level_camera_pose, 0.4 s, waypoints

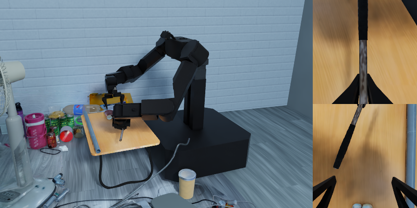R -273 645 1709, 14 91 -39, -94 0 -34, 93. L -201 717 1537, 0 80 60, 100 0 0, 12. Base. Camera 790, 0 34 94, 100 0 0
R432661677514591461406500466093 L450679634500580560600500500012 B500500500

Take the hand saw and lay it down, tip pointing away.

R427660692514591462407499464094 L451679629523581554591501458000
